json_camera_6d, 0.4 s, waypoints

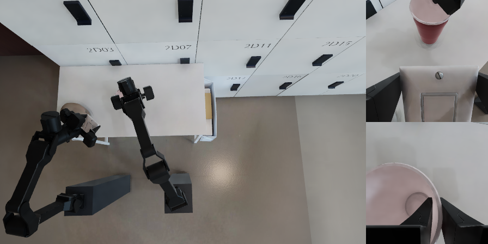R -245 -132 1033, -27 -31 91, 94 -31 17, 5. L -399 -1 937, 46 -37 81, 75 66 -12, 67. Camera 1119, -1 -17 -99
{"right": {"position": [-0.245, -0.132, 1.033], "rotation": [-0.227, -0.898, -0.377, 0.935, -0.309, 0.172], "gripper": 0.005}, "left": {"position": [-0.399, -0.001, 0.937], "rotation": [0.487, -0.655, -0.578, 0.745, 0.657, -0.117], "gripper": 0.067}}

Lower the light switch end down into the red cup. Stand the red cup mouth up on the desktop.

{"right": {"position": [-0.243, -0.133, 1.036], "rotation": [-0.223, -0.899, -0.377, 0.936, -0.305, 0.174], "gripper": 0.000}, "left": {"position": [-0.399, -0.002, 0.937], "rotation": [0.487, -0.656, -0.577, 0.745, 0.656, -0.117], "gripper": 0.062}}
